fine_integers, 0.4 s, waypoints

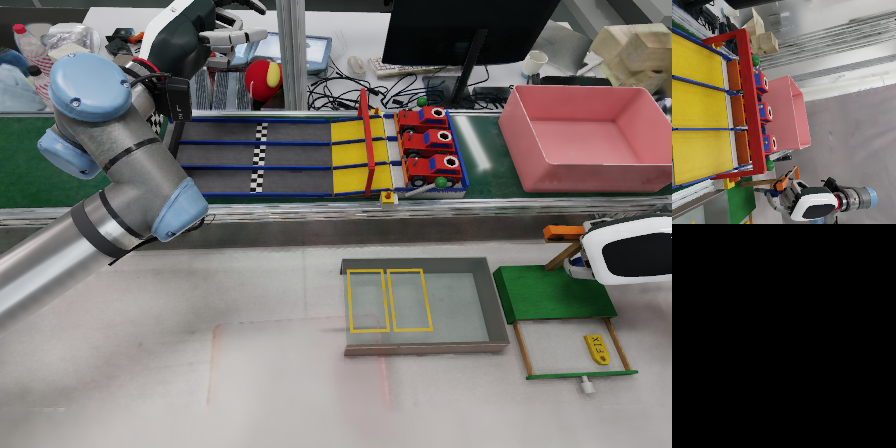R 476 -607 179, 27 -34 -90, 2 94 -34, 65, tips -19 101 199, -15 179 200, -17 126 121, -38 126 106, -58 118 91. L 811 42 466, 5 -99 15, 100 5 0, 53, tips 6 102 197, 2 169 198, 8 123 121, 30 123 107, 51 116 93. Camera 183 -26 823, 52 -8 -85, -7 -100 5
47585,-60733,17859,-439,28284,-5043,6510,-1876,10135,19907,-1545,17914,19968,-1670,12604,12129,-3811,12560,10636,-5829,11840,9069,81144,4217,46564,10590,11180,-12430,5304,616,10185,19745,247,16875,19823,754,12349,12073,2987,12308,10715,5103,11599,9277

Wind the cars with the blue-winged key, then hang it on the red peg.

47590,-60690,17767,-509,28224,-4953,8647,-1766,9360,20074,-1429,18379,20010,-1664,12609,12119,-3806,12564,10628,-5830,11840,9069,81119,4168,46576,10691,11221,-12404,5848,628,10277,19717,261,16811,19809,754,12349,12072,2983,12312,10707,5102,11600,9276
